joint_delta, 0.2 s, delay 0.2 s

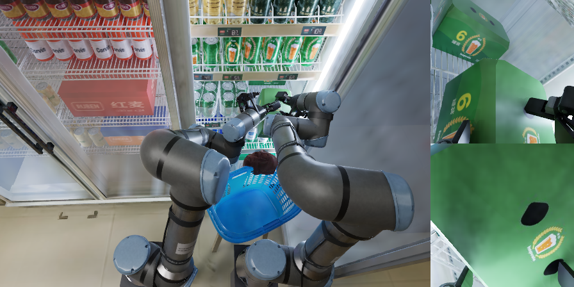R joints -97 -101 -113 -19 107 -155, 633 -340 128, 61 22 -76, 28 84 47, 88. L joints -114 -120 -108 26 78 -41, 615 -267 145, 75 -56 -37, -21 -72 67, 88. Camera -135 -36 984, 54 0 -84, 3 -100 2

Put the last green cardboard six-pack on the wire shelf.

R510461525550507514500 L508461539533491512500
